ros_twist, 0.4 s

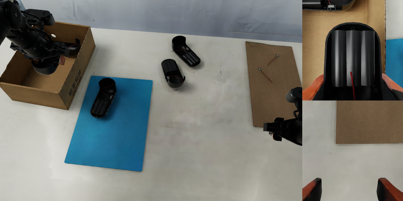R 289 -355 131, 39 -2 -92, -7 -100 -1, 69. L 470 316 147, 31 -7 -95, -11 -99 4, 58. Camera -3 -25 722, 52 4 -85, 8 -100 0

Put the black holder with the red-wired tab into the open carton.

right_twist: {linear: {x: 0.000, y: 0.000, z: 0.000}, angular: {x: 0.00, y: 0.00, z: 0.00}}
right_gripper: {position: 0.070}
left_twist: {linear: {x: 0.035, y: 0.084, z: -0.057}, angular: {x: 0.00, y: 0.00, z: 0.00}}
left_gripper: {position: 0.054}
